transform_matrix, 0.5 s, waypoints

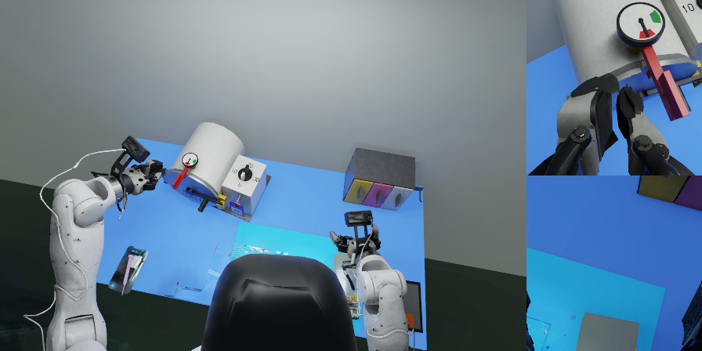R 456 -250 146, 80 11 -59, 14 -99 1, 120. L 564 315 264, 67 -55 -50, -63 -78 0, 0. Camera 64 4 1167, 48 2 -87, 5 -100 1
right matrix: 0.580 0.140 0.802 0.456 0.087 -0.990 0.109 -0.250 0.810 0.007 -0.587 0.146; gripper: 0.120
left matrix: 0.390 -0.628 0.674 0.564 -0.311 -0.778 -0.545 0.315 0.867 0.003 -0.499 0.264; gripper: 0.000

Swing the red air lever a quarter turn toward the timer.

left matrix: 0.389 -0.627 0.675 0.536 -0.309 -0.779 -0.545 0.274 0.868 0.003 -0.497 0.244
